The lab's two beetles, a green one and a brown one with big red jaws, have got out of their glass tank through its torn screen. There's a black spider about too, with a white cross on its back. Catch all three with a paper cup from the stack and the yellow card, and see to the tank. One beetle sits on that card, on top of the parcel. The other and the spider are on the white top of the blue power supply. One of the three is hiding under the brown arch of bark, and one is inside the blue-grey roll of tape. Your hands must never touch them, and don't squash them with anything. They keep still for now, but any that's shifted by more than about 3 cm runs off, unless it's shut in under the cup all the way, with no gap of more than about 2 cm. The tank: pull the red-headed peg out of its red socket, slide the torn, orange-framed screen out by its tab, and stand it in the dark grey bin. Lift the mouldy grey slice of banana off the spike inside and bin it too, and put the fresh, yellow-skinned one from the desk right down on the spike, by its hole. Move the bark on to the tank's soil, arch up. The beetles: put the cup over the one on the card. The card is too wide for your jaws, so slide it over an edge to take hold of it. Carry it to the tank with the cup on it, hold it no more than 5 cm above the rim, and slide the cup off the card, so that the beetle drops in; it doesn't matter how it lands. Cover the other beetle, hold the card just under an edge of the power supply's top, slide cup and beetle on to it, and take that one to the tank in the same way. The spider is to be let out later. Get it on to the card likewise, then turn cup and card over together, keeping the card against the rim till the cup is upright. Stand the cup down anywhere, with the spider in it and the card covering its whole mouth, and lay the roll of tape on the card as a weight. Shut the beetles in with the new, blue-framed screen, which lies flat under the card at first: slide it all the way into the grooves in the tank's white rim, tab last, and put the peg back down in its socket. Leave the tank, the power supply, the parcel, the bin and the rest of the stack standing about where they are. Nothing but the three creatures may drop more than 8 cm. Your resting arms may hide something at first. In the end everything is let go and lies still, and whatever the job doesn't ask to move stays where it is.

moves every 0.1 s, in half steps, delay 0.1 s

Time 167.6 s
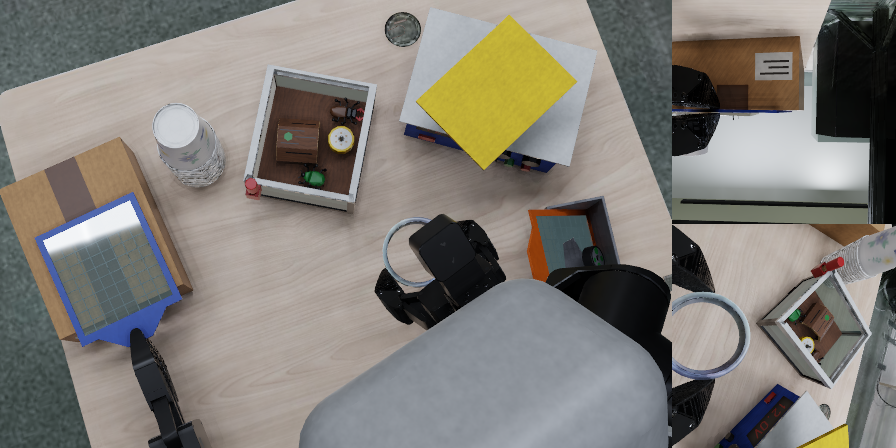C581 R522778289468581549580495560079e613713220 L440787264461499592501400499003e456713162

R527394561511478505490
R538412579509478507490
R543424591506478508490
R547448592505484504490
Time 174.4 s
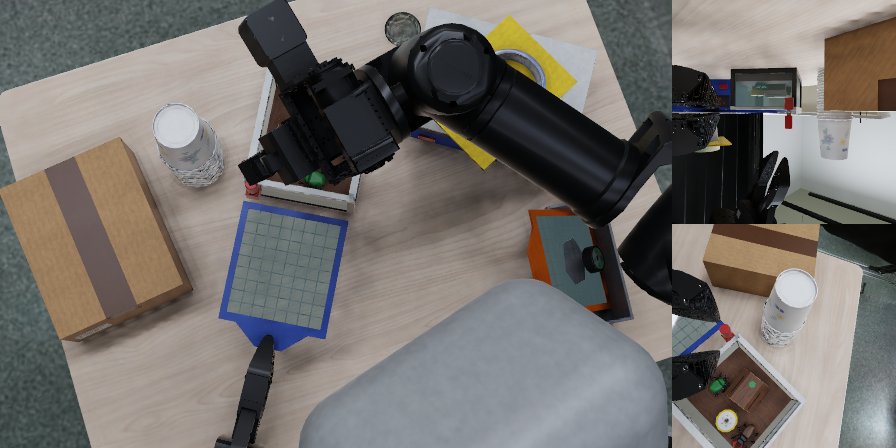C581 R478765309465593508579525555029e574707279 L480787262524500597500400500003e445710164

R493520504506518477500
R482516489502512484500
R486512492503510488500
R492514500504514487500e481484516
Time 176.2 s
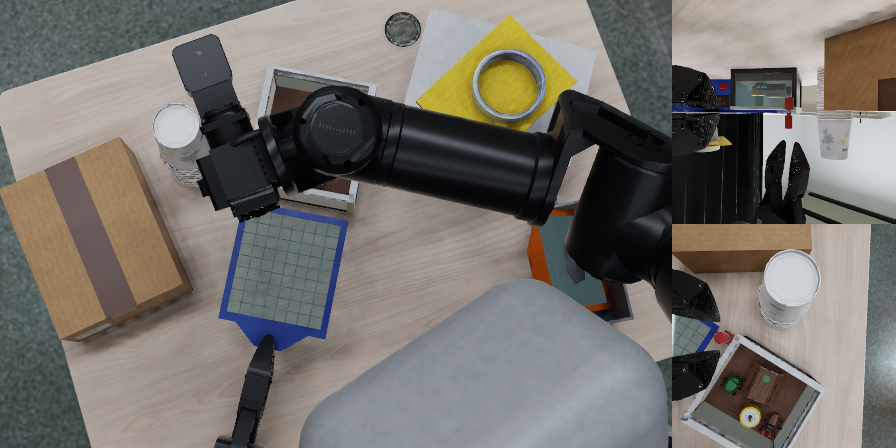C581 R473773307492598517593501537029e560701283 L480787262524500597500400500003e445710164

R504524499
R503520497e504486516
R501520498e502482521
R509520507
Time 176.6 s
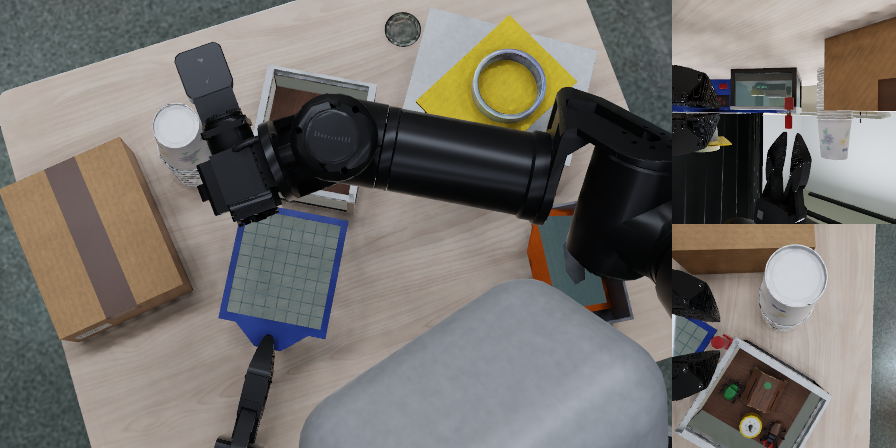C581 R473777306492598517593502536029e560700284 L480787262524500597500400500003e445710164

R507518504
R503512503
R501512502e498486514
R500514500e498484514
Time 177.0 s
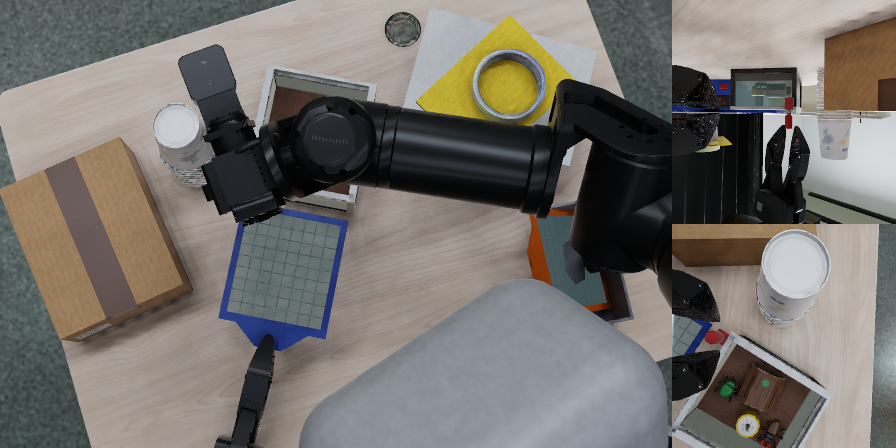C581 R473780307492598517593501536029e560699285 L480787262524500597500400500003e445710164

R507514504
R507510504501502498471
R505504504501502498471
R504502501500500500480
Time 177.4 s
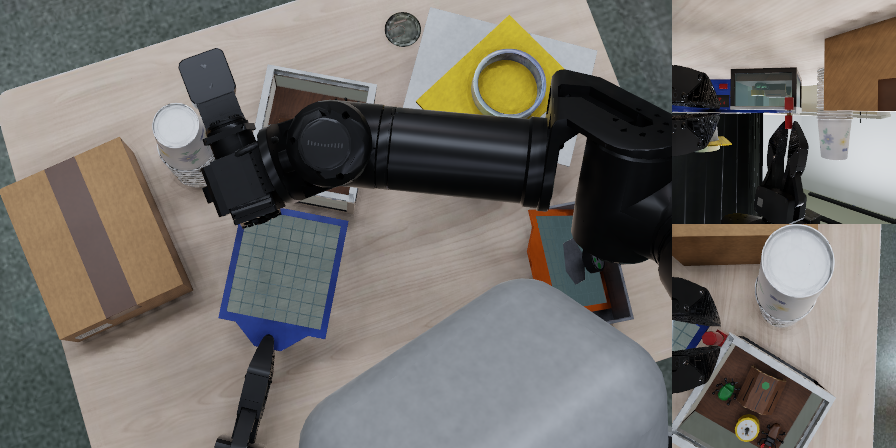C581 R473782307493598518593500536017e560697287 L480787262524500597500400500003e445710164

R502502499500500500486
R502502501500500500486
R502502501500500500486
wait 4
R502492501
R502484501
R500478500
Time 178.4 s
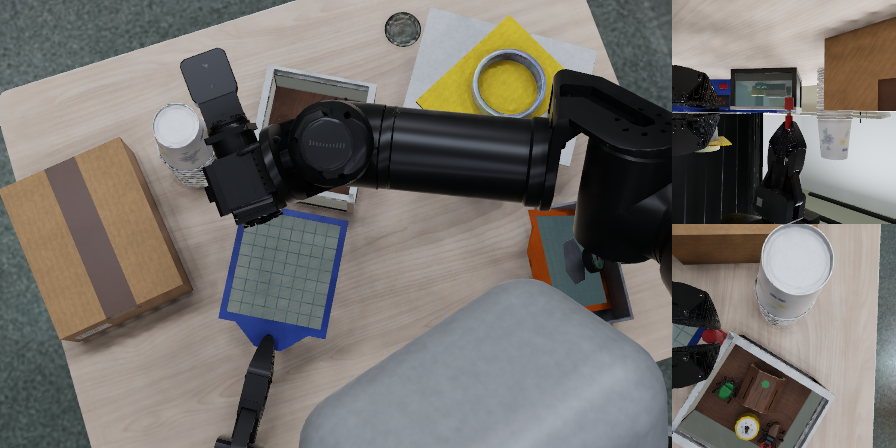C581 R474782307493598518593500536014e560697287 L480787262524500597500400500003e445710164

R498476499
R498470501e502478521
R496466501e503472526
R497460503
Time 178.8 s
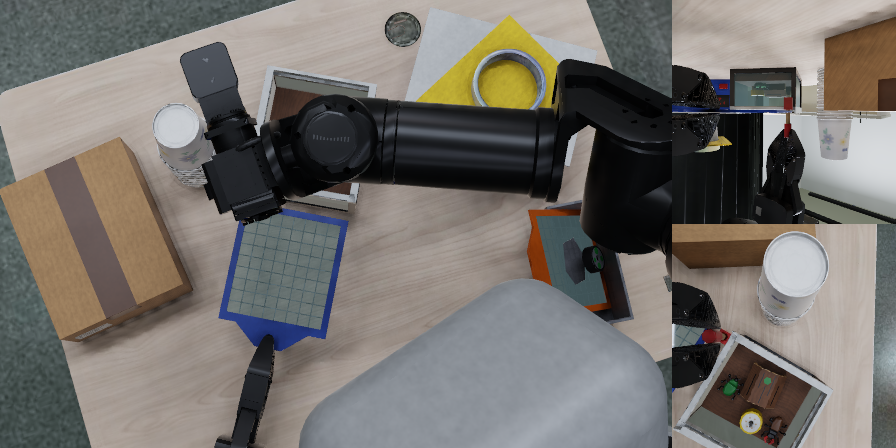C581 R474777307493598517593501536014e561696289 L480787262524500597500400500003e445710164

R498458501
R497472503
R495486503e499488510
R498494501e498490508
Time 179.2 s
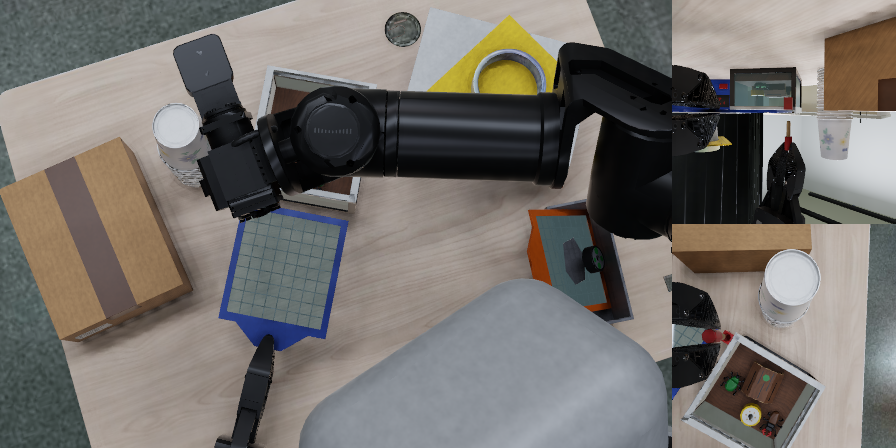C581 R474772307493598517593500536014e562693291 L480787262524500597500400500003e445710164

R498496501
R498496499
R498496499
R498496499
hold
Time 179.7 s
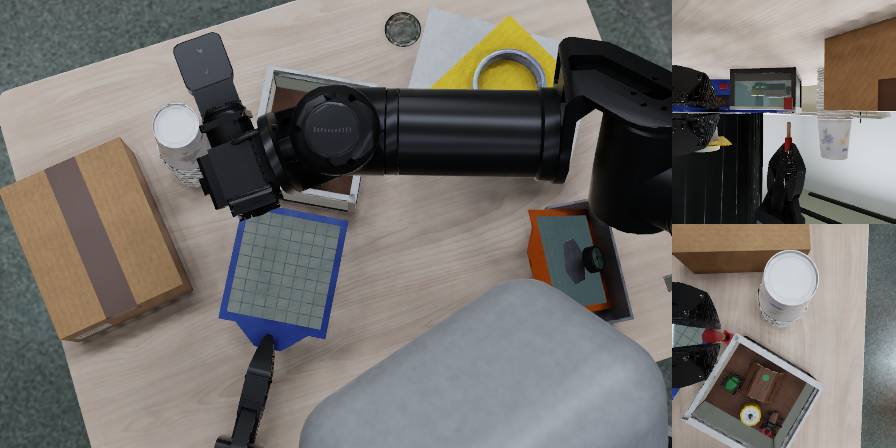C581 R474771307493598518593500536014e562692292 L480787262524500597500400500003e445710164

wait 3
L504500509
L507500521
L507500527
L507500527
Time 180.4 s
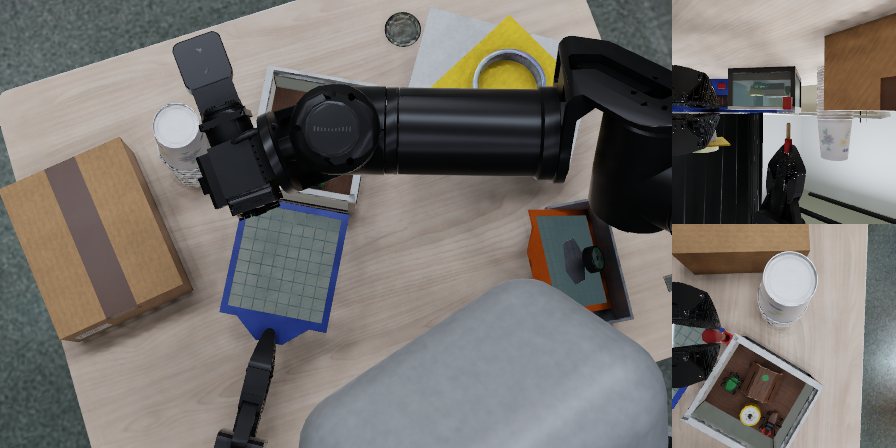C581 R474771307493598518593501536014e562692292 L480787265524500597501400499003e445711165

L506502524
L507506521
L503506511
L504504509
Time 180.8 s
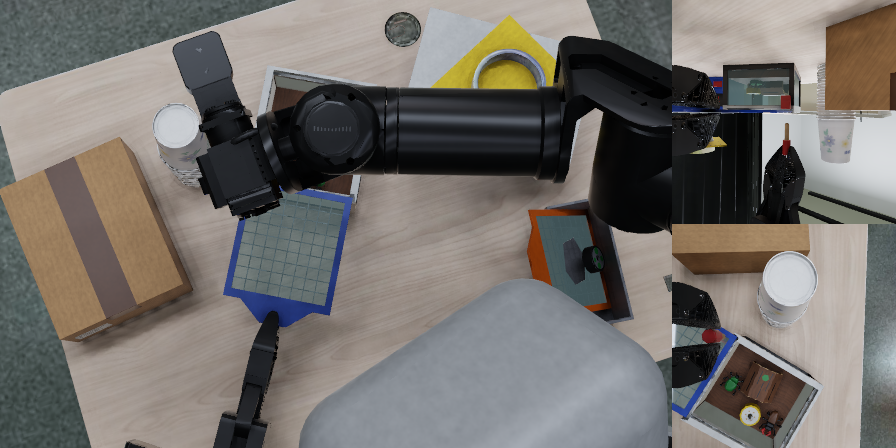C581 R474771307493598518593501536014e562692292 L481787269524499597500400499003e446712167

L503504511
L503502511
L504502509
L503502511
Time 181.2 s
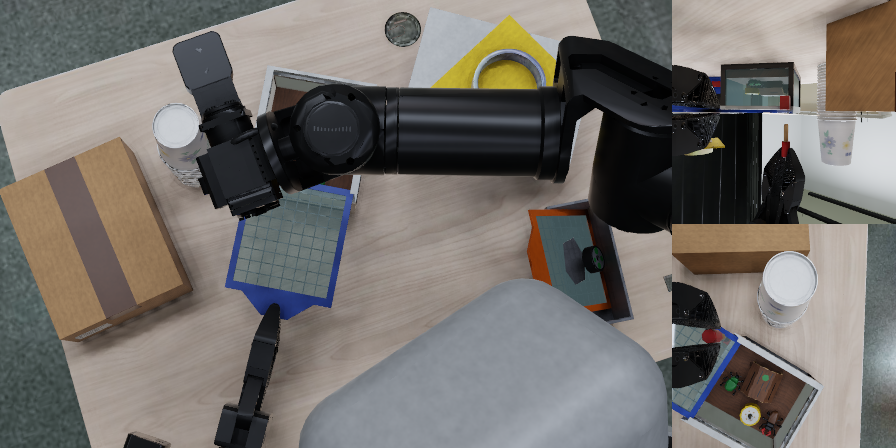C581 R474771307493598518593500536014e562692292 L482787272524499597500400499003e446713168

L503502511
L502502507
hold
hold
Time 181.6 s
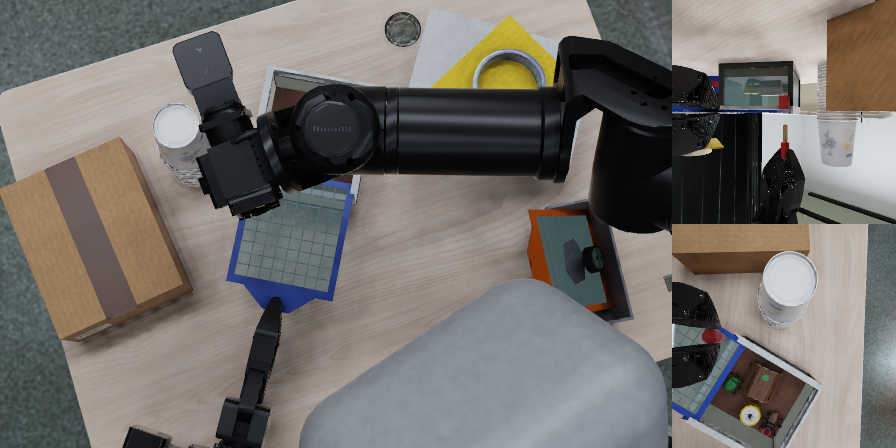C581 R474771307493598518593500536014e562692292 L482787273524499597500400499003e447714169

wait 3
L506502516498498499498
L509502536
L510500546
L508500546500498500498
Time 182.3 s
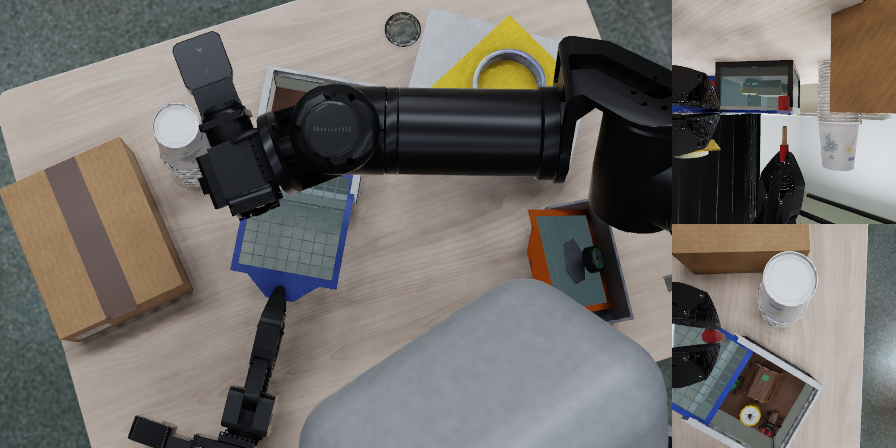C581 R474771307493598518593500536014e562692292 L484787278523500597500400500003e448715171

L505502526500498500514
L502502507500498500509
L501502498500500500507
hold
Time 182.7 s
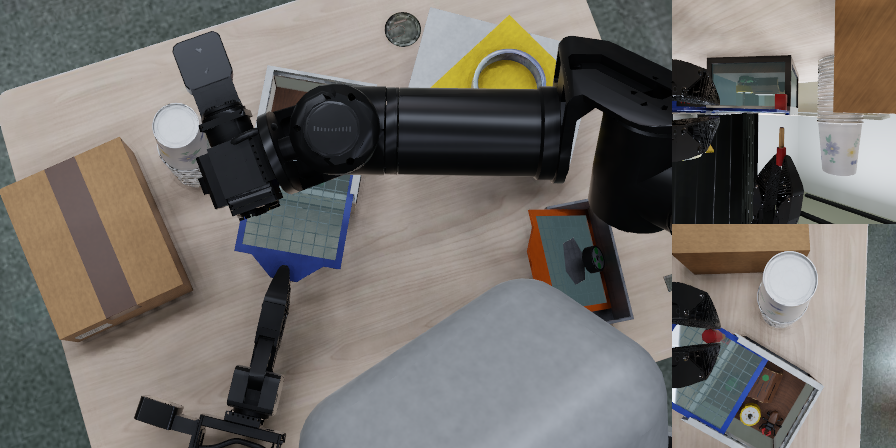C581 R474771307493598518593500536014e562692292 L485787283522500598500400500011e449716174

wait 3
L497502489
L496502476
L494504467
L494502467
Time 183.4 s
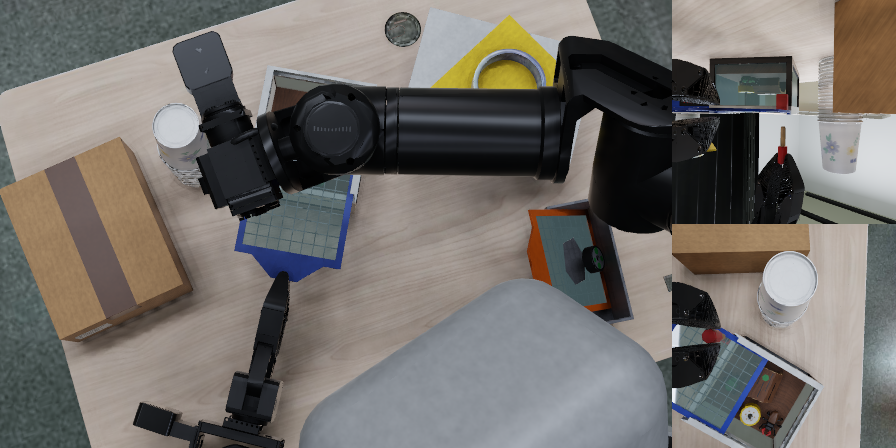C581 R474771307493598518593500536014e562692292 L484787280523499597500400499011e449716173

L497498482500498500489
L498498493500498500489
L498498499500500500494
hold
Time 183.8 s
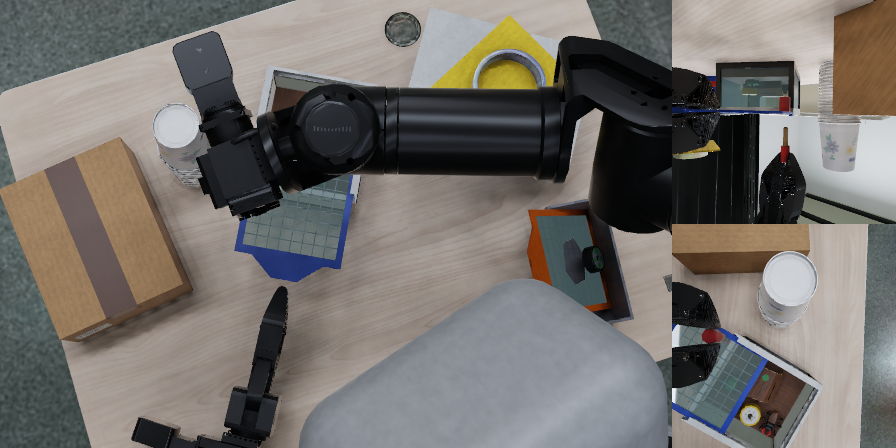C581 R474771307493598518593500536014e562692292 L484788277522500597500400500000e449715171

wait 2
L502500515
L505500528
L507498550
L510500561
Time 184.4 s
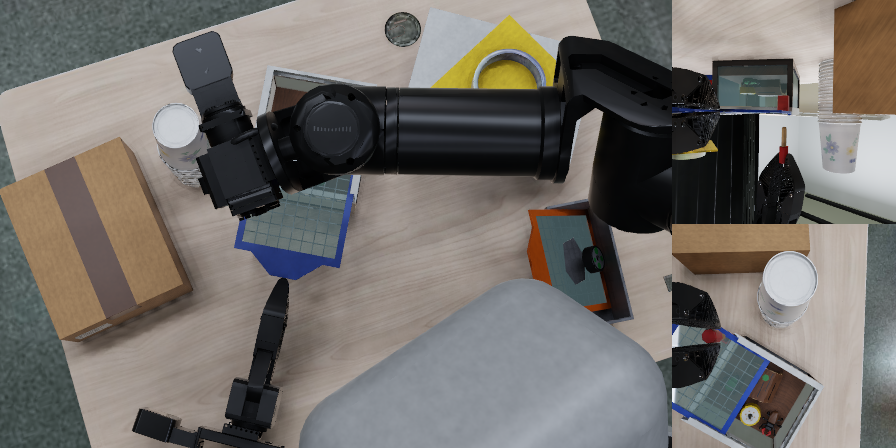C581 R474771307493598518593500536014e562692292 L484787280522500597500400500000e449716173

L512500568e523518535
L513498566e525518536
L504500559
L504498555
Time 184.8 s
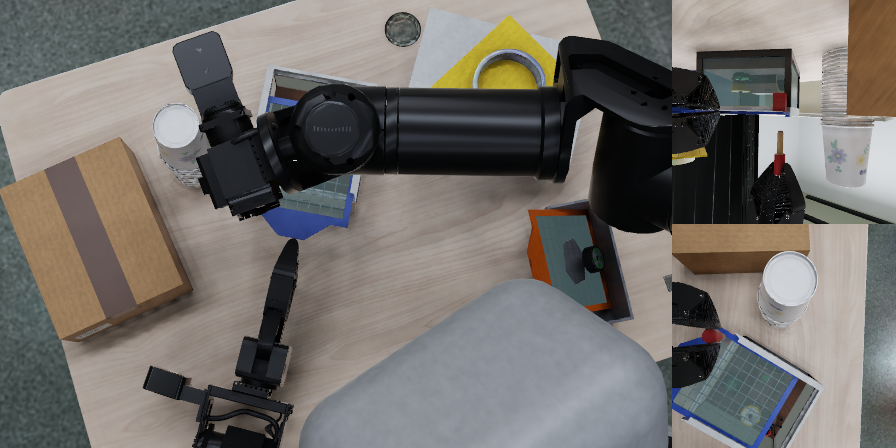C581 R474771307493598518593500536014e562692292 L487787292523500597500400500000e453719179

L505500541
L506500531
L505502514
L503500505
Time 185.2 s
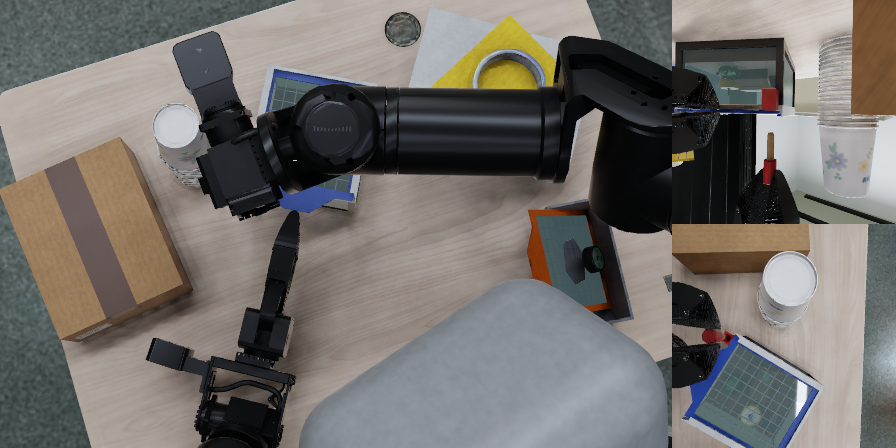C581 R474771307493598518593500536014e562692292 L487787300522500598500400500000e454720184

L499500487
L497500474
L494502469
L495502482
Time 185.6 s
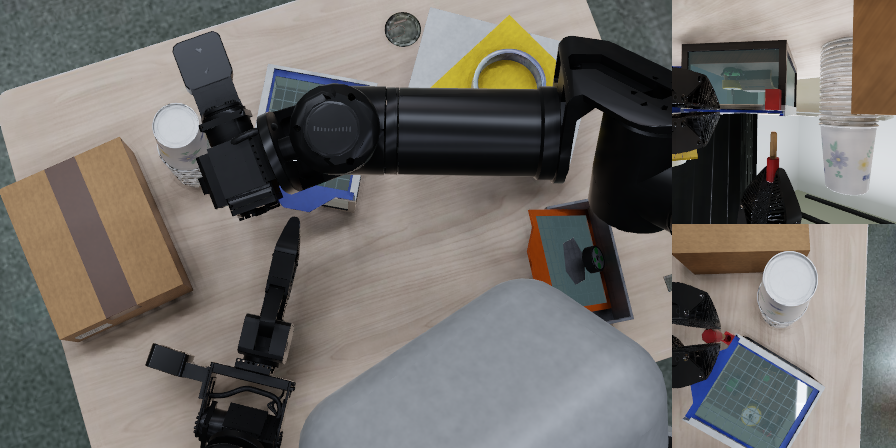C581 R474771307493598518593500536014e562692292 L487787297523500597500400500000e454720182

L494500486
L494498486
L494500484
L496500484
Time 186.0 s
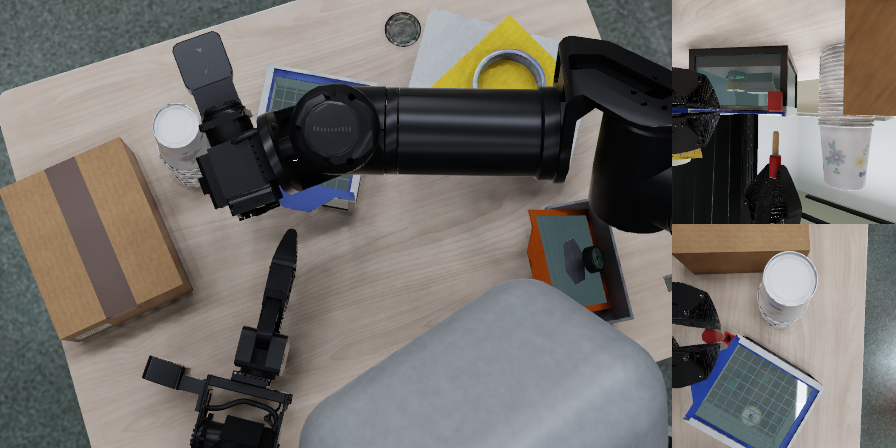C581 R474771307493598518593500536014e562692292 L487787294523500597500400500000e453719180

L496500484
L494500484
L494500490
L497500495
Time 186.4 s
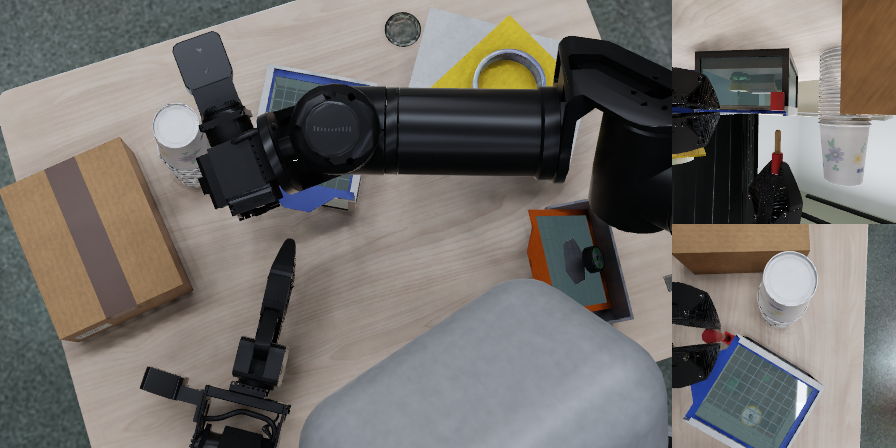C581 R474771307493598518593500536014e562692292 L486787291523500597500400500000e452718178

hold
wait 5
R500512500
R501522502
R501524502
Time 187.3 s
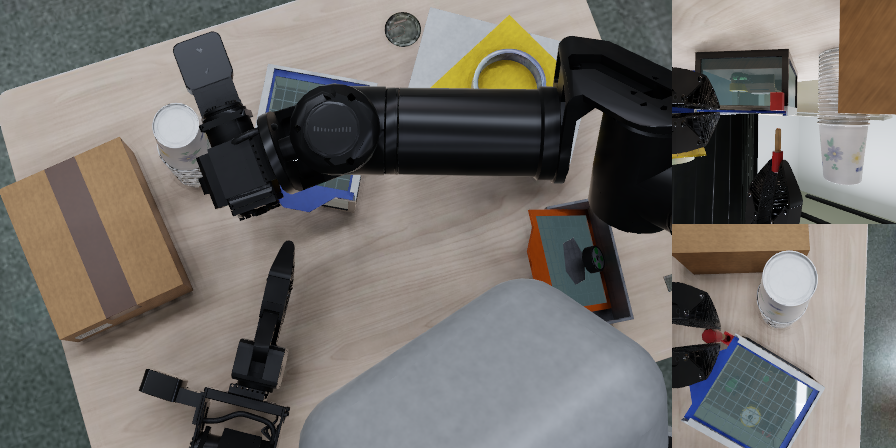C581 R474772308492598518593501536014e562692292 L486787290523500597500400500000e452718178

R501520498
R499518496e493486509
R499518496e493484511
R501514502
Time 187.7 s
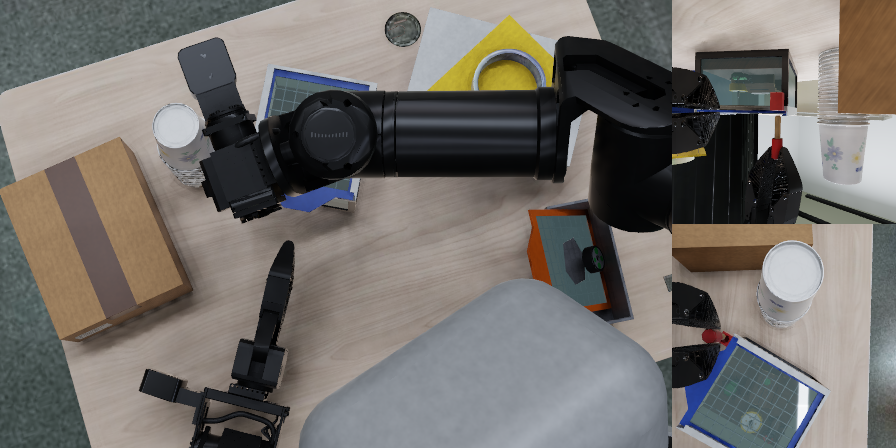C581 R474776307492598517593501536014e562691292 L486787290523500597500400500000e452718178

R501514502
R498514499
R498508499
R499504498
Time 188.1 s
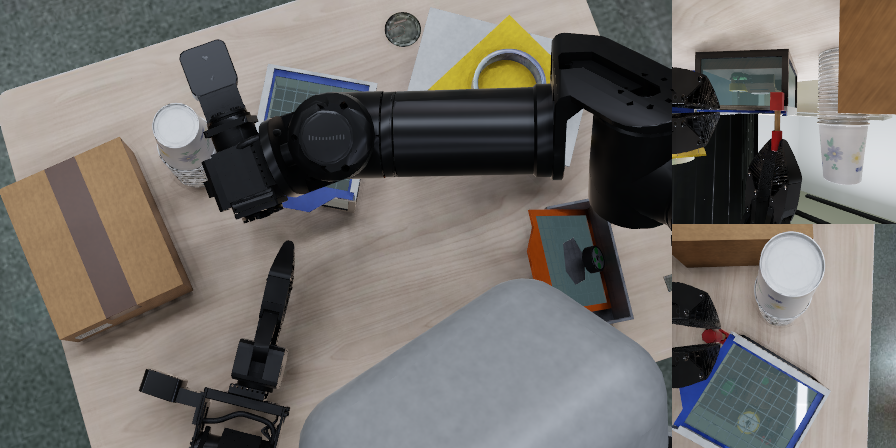C581 R474778308493598518593500536014e561691293 L486787290523500597500400500000e452718178

hold
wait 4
R500516500
R500528500
R500520500501500498517
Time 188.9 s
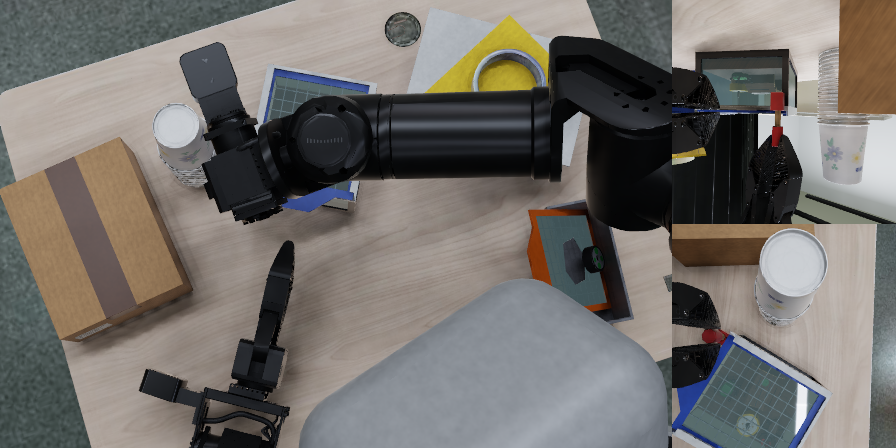C581 R474780308493598518593501536014e560691292 L486787290523500597500400500000e452718178

R501506498501500498517
R500500500500500500514
R502500501500500500506
hold
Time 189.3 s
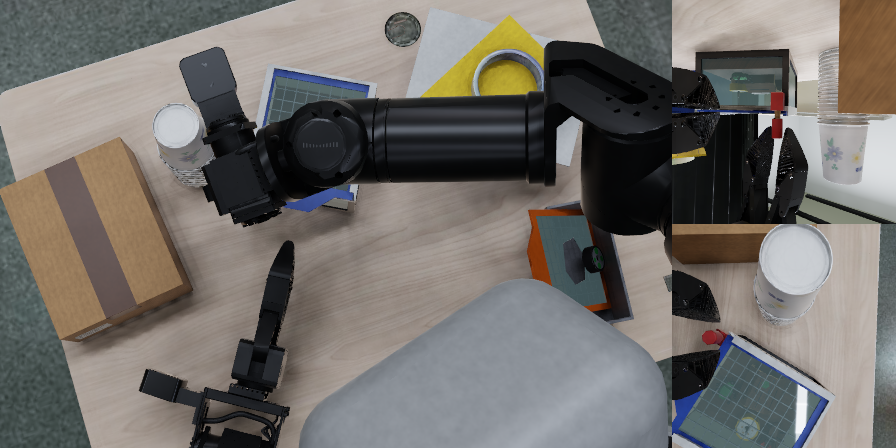C581 R474782308493598518593500536028e560691292 L486787290523500597500400500000e452718178

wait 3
R500484500
R500468500
R498448499
R498434499
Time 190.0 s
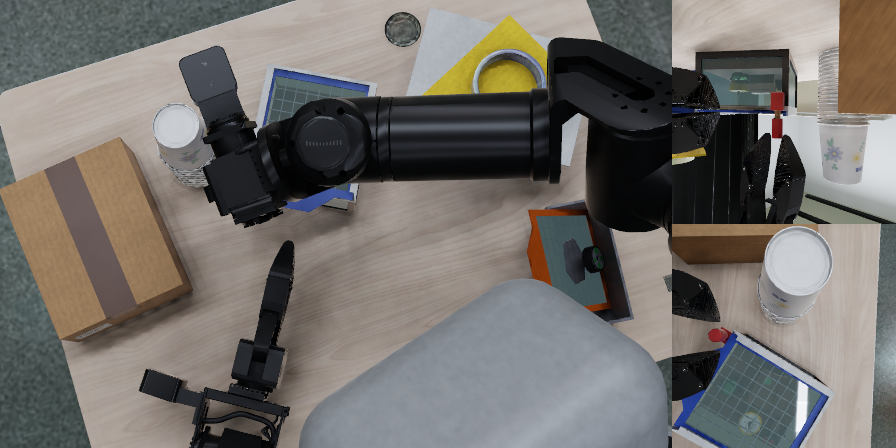C581 R475778307494598518593499536029e561691293 L486787290523500597500400500000e452718178

R501430490
R503428482e518470524
R501440480e514466525
R503454488
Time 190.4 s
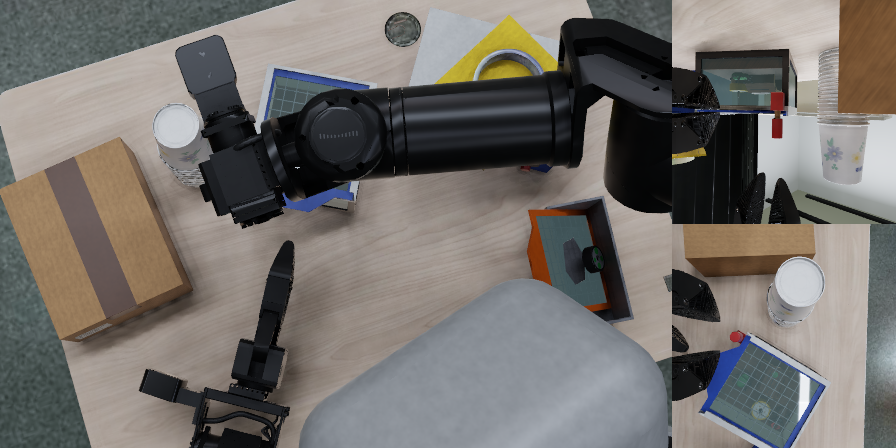C581 R475765304493598517593500536029e564687296 L486787290523500597500400500000e452718178

R504478495
R501492498
R499496502
R499496502
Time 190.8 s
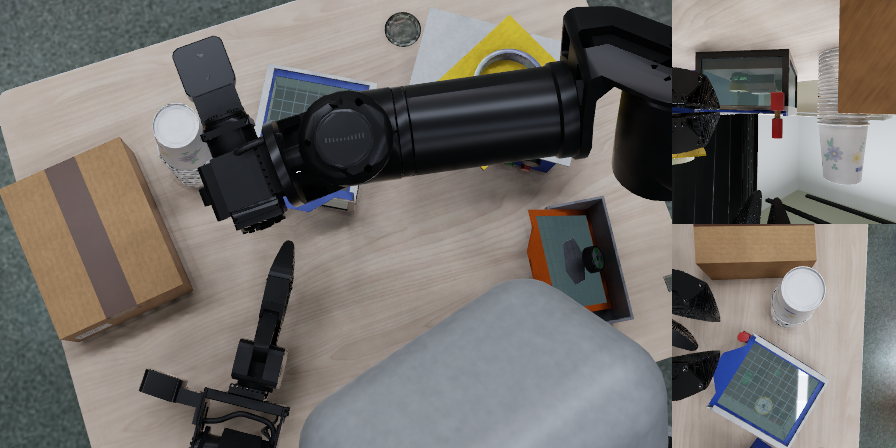C581 R476761303493598518593500536029e565685298 L486787290523500597500400500000e452718178

hold
hold
hold
hold
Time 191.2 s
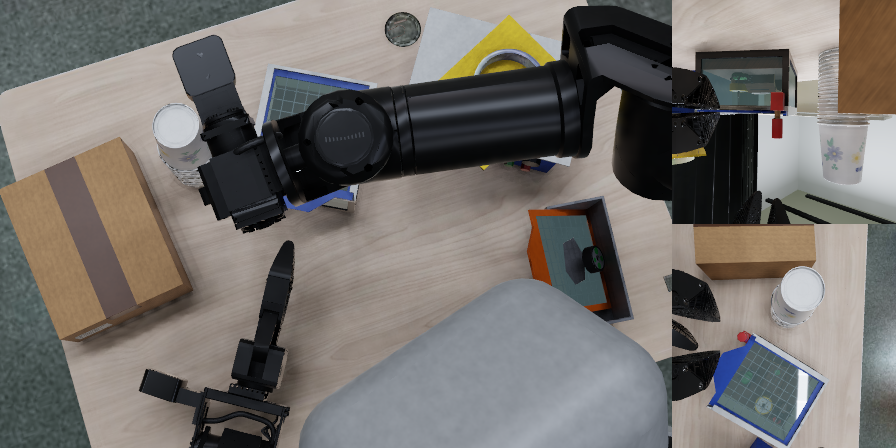C581 R476761303493598518593500536029e565685298 L486787290523500597500400500000e452718178

hold
hold
hold
hold
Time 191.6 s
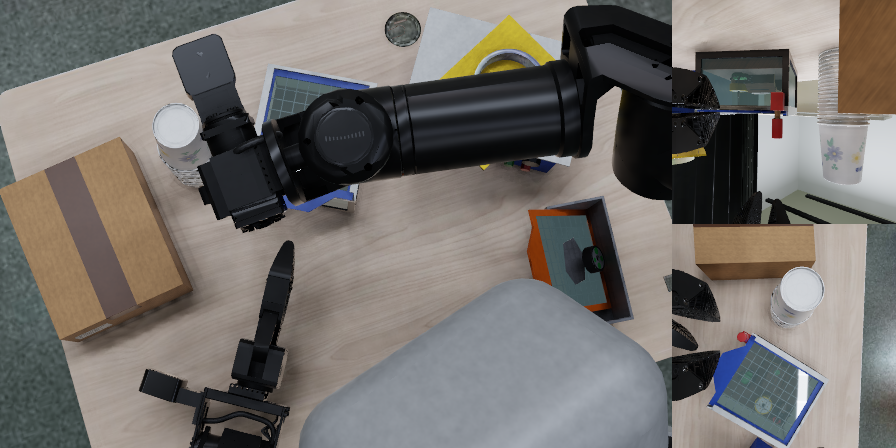C581 R476761303493598518593500536029e565685298 L486787290523500597500400500000e452718178

hold
hold
hold
hold
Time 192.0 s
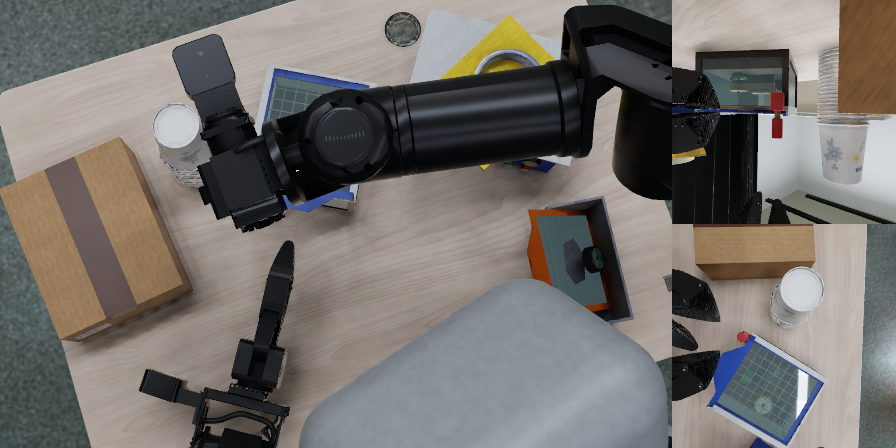C581 R476761303493598518593500536029e565685298 L486787290523500597500400500000e452718178

done
